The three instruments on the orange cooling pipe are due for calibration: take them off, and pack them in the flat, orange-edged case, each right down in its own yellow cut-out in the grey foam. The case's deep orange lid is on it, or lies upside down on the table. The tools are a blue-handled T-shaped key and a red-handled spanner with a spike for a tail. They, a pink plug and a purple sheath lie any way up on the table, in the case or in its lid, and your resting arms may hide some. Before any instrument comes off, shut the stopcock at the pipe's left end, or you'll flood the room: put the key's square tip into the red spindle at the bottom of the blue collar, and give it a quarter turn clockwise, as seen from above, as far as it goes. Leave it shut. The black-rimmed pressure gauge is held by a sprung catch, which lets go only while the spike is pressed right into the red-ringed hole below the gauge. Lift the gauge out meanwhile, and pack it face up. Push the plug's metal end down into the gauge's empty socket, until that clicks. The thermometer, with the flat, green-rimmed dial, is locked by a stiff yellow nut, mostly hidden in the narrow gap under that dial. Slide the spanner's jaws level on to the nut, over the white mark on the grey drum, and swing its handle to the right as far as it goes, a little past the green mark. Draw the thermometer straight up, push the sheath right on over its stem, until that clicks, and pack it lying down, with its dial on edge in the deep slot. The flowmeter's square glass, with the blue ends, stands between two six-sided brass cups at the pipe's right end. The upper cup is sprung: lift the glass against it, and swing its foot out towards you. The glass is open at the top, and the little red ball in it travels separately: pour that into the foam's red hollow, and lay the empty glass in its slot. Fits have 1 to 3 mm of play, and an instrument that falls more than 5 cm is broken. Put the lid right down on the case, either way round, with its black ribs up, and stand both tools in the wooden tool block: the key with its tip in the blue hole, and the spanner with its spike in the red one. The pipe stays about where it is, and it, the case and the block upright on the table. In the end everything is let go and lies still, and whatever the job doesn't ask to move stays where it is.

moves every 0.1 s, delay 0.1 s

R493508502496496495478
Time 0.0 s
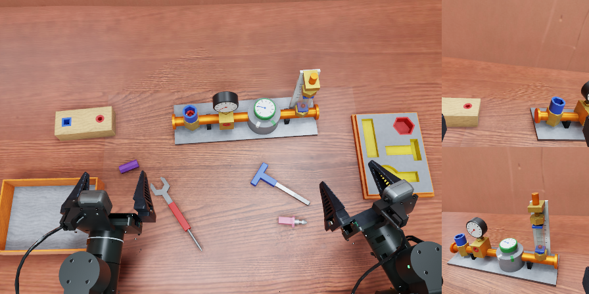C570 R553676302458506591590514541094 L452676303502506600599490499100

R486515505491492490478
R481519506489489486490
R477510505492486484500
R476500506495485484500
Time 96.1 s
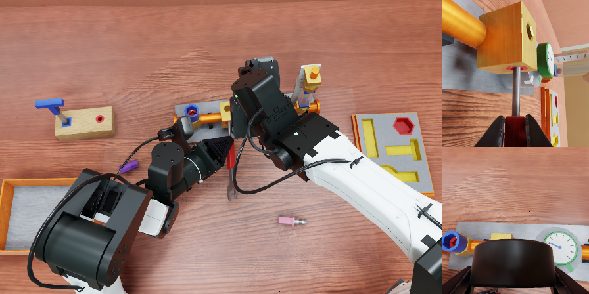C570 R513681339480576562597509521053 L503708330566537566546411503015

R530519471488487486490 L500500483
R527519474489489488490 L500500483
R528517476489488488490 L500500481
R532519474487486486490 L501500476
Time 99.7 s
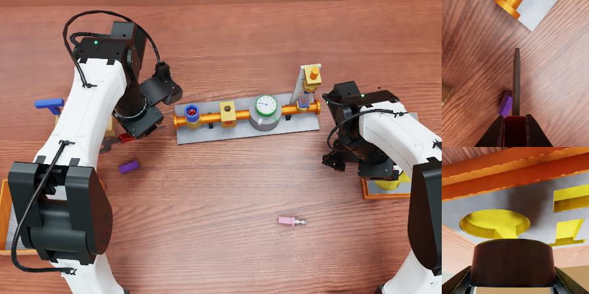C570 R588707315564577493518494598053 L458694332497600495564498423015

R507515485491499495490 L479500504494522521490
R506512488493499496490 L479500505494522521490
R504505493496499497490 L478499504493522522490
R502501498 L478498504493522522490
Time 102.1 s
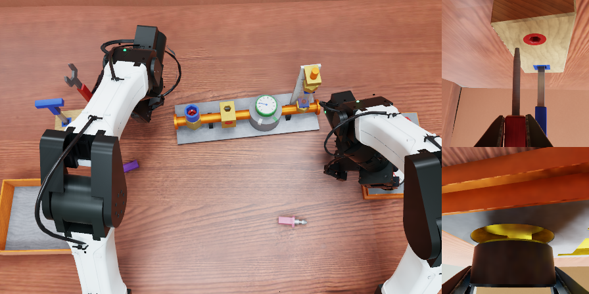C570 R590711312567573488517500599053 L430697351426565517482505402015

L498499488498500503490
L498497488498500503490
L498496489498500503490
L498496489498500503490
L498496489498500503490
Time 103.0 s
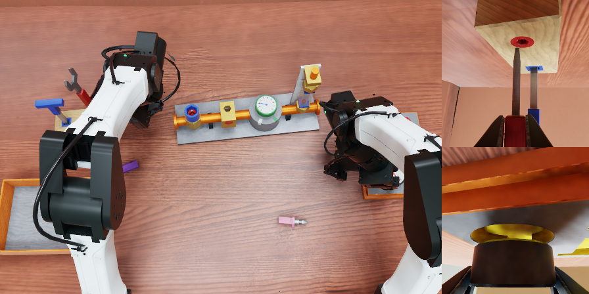C570 R590711312567573488517500599053 L429696348424563516482503402015

hold
L501502499
hold
hold
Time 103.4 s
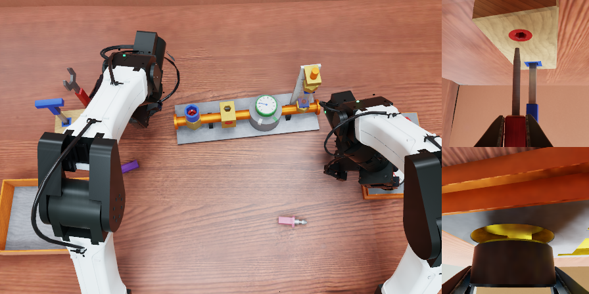C570 R590711312567573488517500599053 L429696348424563516482502402015

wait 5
R499501499 L501503500
R499502499 L502504499
R499503499 L502506499
R499504499 L502507498
R499505499 L503508498
R498504499 L503509499
R498504498 L502511501
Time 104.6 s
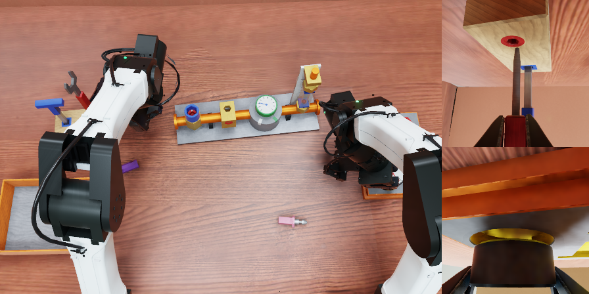C570 R590711312567573488517501599053 L429698346424563515482501402015

R498504498 L502514502
R498505498 L501516501
R499505498 L501517501
R499505498 L501517500
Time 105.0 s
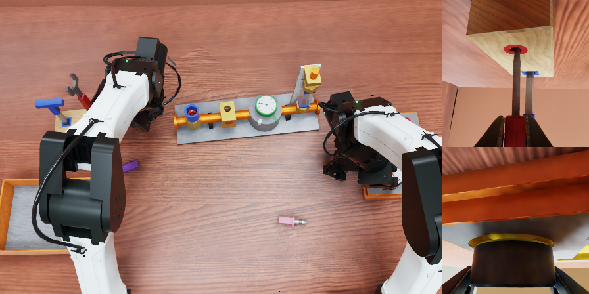C570 R590712312567573488517501599053 L429699347424563516482503402015

R499504498 L501518500
R499503498 L501520500
R499503498 L501522500
R499503498 L500521500
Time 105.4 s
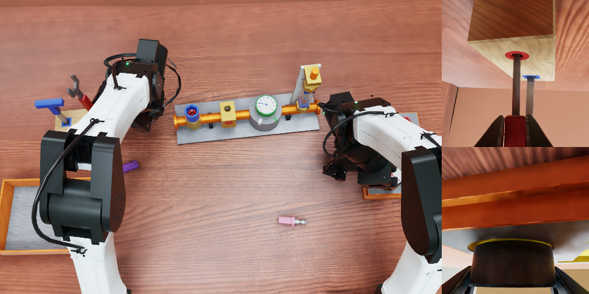C570 R590713312567573488517501599053 L429701347424563517482505402015

R499502498 L500519499497500500490
R499502498 L500516499497500500490
R500502499 L500515499497500500490
L500515499497500500490
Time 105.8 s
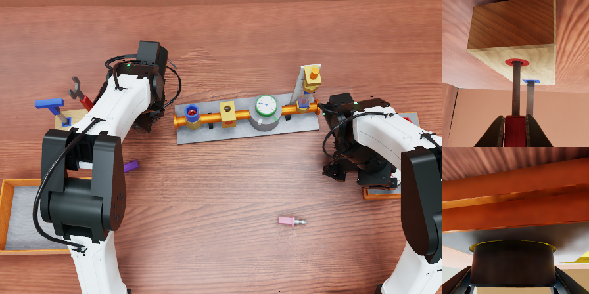C570 R590713312567573488517501599053 L429702347424563517482505402015

L500515499497500500490
L500513499
R500498500 L500508499
R500498500 L500503499
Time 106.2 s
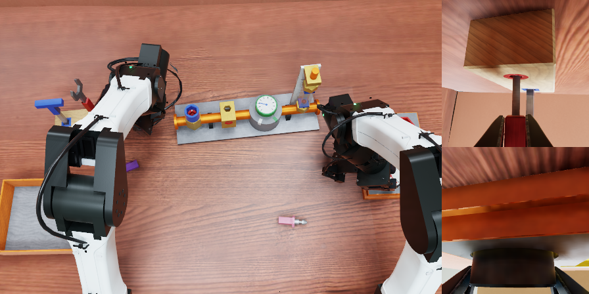C570 R590714312567573488517501599053 L429705347424563516482503402015

hold
hold
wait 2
R500498500500500500518 L500501500499500500526
R500498500501500500518 L500501500499500500526
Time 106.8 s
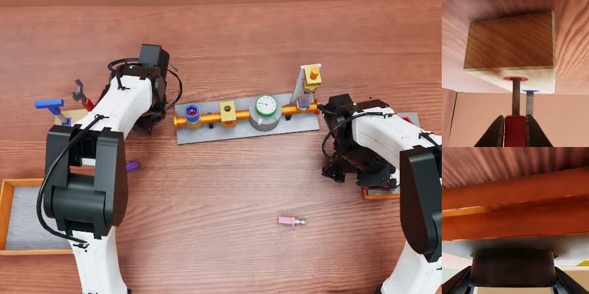C570 R590714312567573488517501598054 L429705347424563516482502402020

R500498500501500500515 L500501500500500500519
hold
R500498502 L503497500
R500498502 L505496499
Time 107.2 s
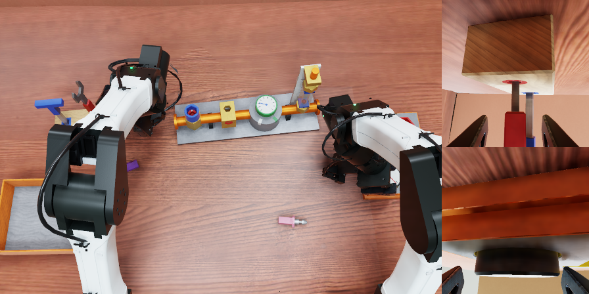C570 R590714311567573487517502598069 L429706347424563515482502402039

R498497502 L509491500
R495495503 L514486500
R493491503 L519479502503501499500
R491488504 L522472505505500499500
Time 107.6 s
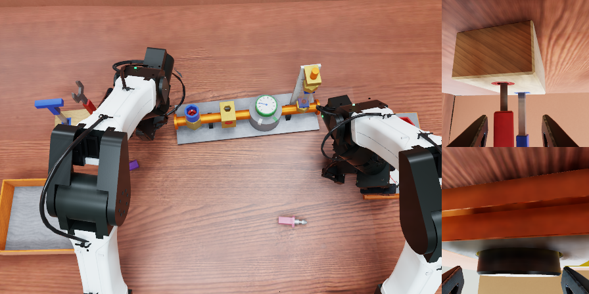C570 R589713310568572486517503599069 L432705344424563512481497402039

R488485508503500502500 L523468506506500499500
R485481513505500502500 L523467506508499499500
R476480511506500505500 L523468505510497497500
R469481507506500507500 L522468504512495496500
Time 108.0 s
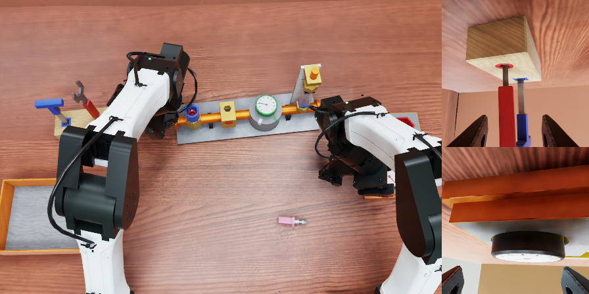C570 R586709310569571486515504599069 L439698343423563512481495402039

R461488500506500512500 L516475504516492495500
R456495495507501515500 L511483504517490494500
R453499490506501518500 L507487502518488493500
R465500489503501514500 L506486503515491494500
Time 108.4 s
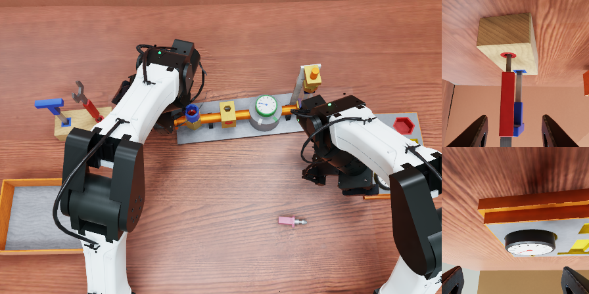C570 R573706309561579493512500599069 L442695343424563512489506401039

R466503485501501514500 L506486503515490493500
R463505482501501515500 L506485502515490493500
R456505480502500517500 L506485502517488492500
R466503485501501515500 L505485503515491493500
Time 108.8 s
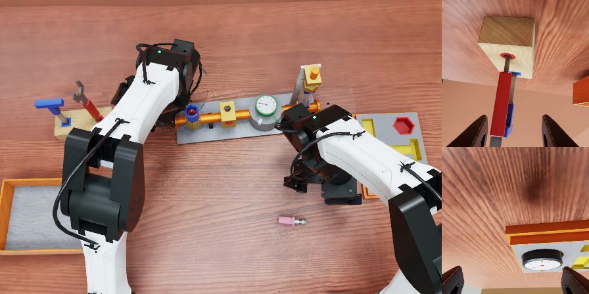C570 R563706303552585495509500600069 L442695342425565510499515401039

R465503485501501515500 L505484503515490493500
R462503483501501515500 L505483502516489493500
R455503480501499517500 L505482502518488493500
R465502484500501514500 L505482503516490494500
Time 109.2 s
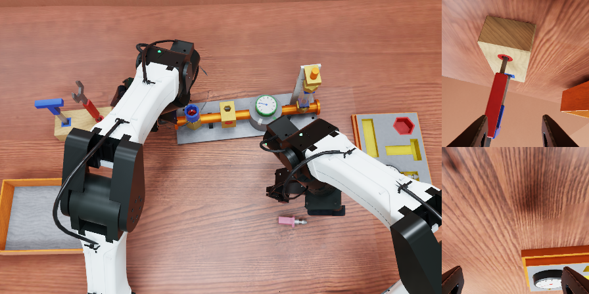C570 R552707299541591499506498600069 L443696341426566509510524403039

R466503484500501515500 L504482502516490494500
R462503483500501516500 L504481502516489493500
R455502479500500517500 L505480502517487492500
R464501483499500514500 L504480502516490493500
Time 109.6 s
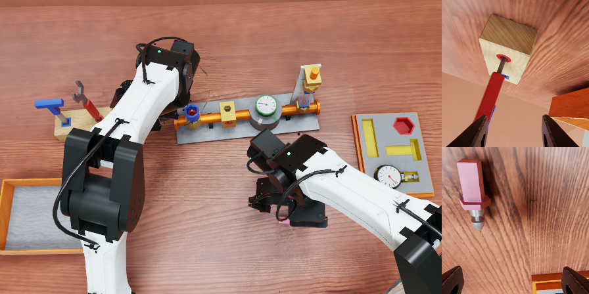C570 R541708294529596503504496600069 L443696340427568507520531407039

R470507484499501513500 L504480503519487492500
R473513486499501512500 L504480501521484492500
R481515488498501509470 L504481500523480491500
R490514491497502506470 L504481499524478491500
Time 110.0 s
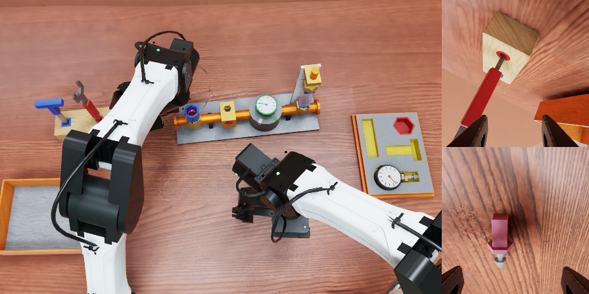C570 R533711291518598505503495600053 L444696339428570506533542415039

R496512495497502504486 L505481499525477490500
R497511496497501503500 L505479500525477490500
R498508497497501502500 L505478500525477490500
R498506497497501501500 L505479500525476491500
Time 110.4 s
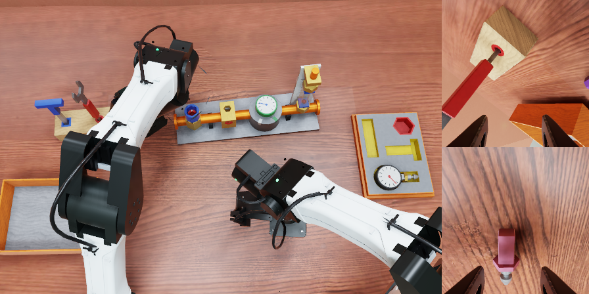C570 R533714290517598505504494600040 L445696337431573503552552432039

R498505497497501501500 L504480500525476491500
R497505497497501502500 L504480500525475491500
R497505497497501502500 L504480500524475491500
R498505497497501501500 L503480499524475491500
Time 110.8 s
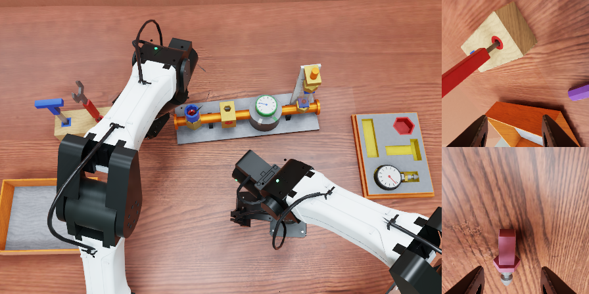C570 R533714290516599505505495600040 L447695335434575501567559455039

R498504498497501501500 L503480500524474491500
R499504498 L502480499523474491500
R499502499 L501480499522473492500
L501481499522473492500
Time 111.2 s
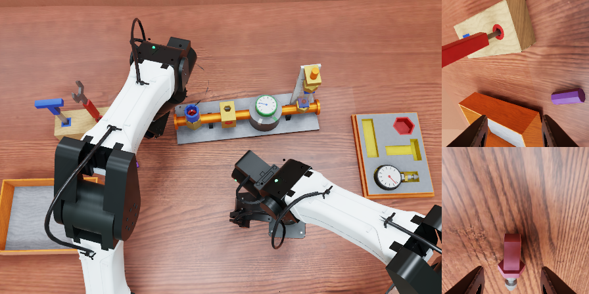C570 R532715289515599502505497600040 L448695333438578498577561481039

L501480500523473492500
L502480500523473492500
L501480499522473492500
L501481498521473493500
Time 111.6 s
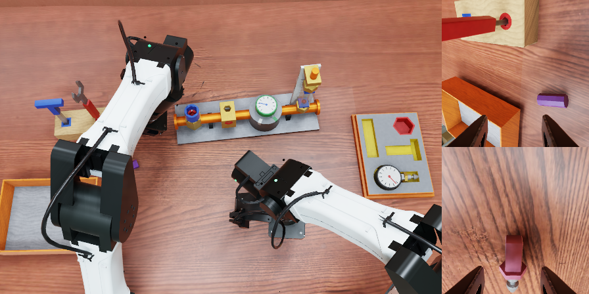C570 R532715289515599502505497600040 L449694332442582496581558510039

L501482497520473493500
L501483497519473493500
L501483497519472493500
L501483497519472493500
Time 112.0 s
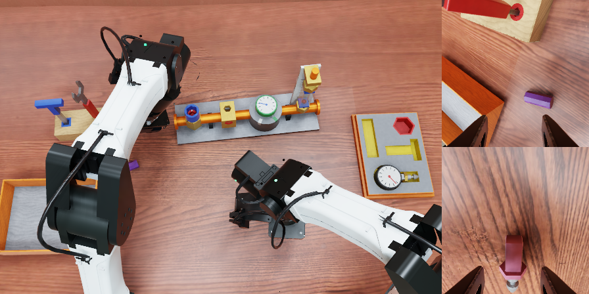C570 R532715289515599502505497600040 L450694331446584494577552537039

L501483497519472493500
L501482496518472494500
L500483495517472494500
L500485495517471494500
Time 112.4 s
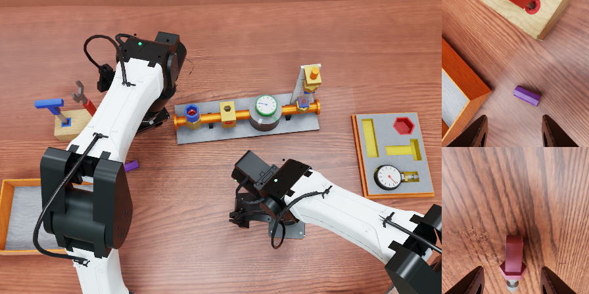C570 R532715289515599502505497600040 L451693329451587492566542562039

L501485495517471494500
L501485494516471494500
L501486493515471495500
L500487492514471495500
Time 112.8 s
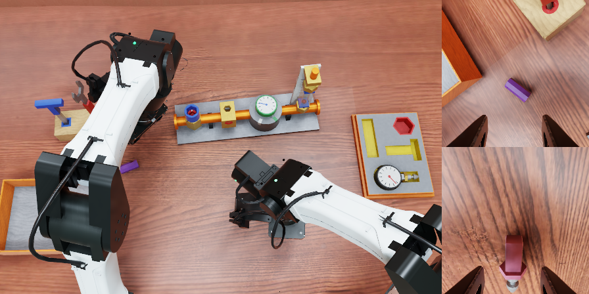C570 R532715289515599502505497600040 L452692328457590491545530584039

L500487492514471495500
L500487492513471495500
L500487492513471495500
L500488492513471495500
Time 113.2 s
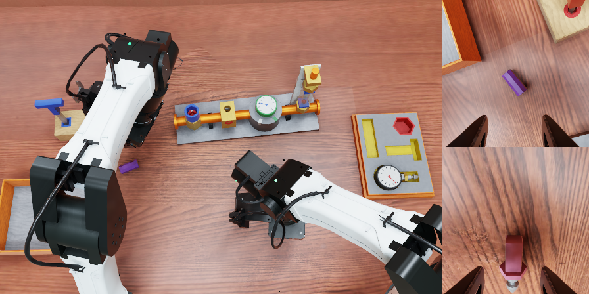C570 R532715289515599502505497600040 L452691327461592489525522594039

L501490493513471495500
L501492494513471495500
L501500495513471495500
L501507495513470495500
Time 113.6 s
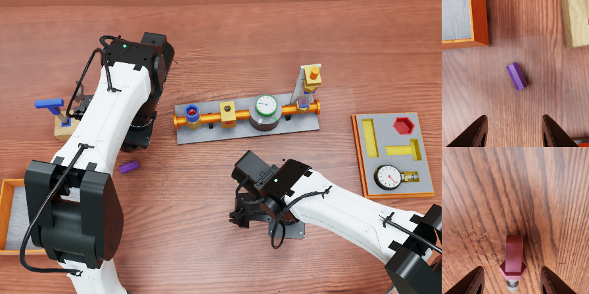C570 R532715289515599502505497600040 L453692325466593487499513599039

L501518496510476496500
L501525497508481497500
L500527498506486497500
L499521498504489497500
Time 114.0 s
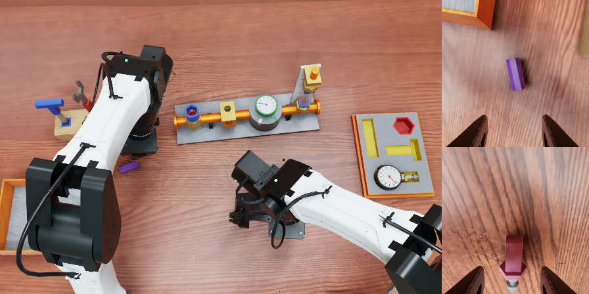C570 R532715289515599502505497600040 L454702324470595489480505598039

L497518498503492498500
L496517499502495498500
L496516498501496498500
L496514498500497499500
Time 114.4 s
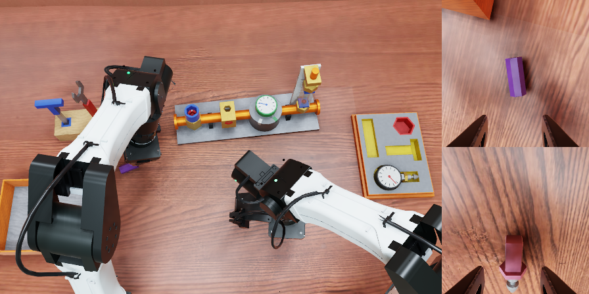C570 R532715289515599502505497600040 L453708323471595490475503597039

L497511499
L497509499
L496508500
L495509499
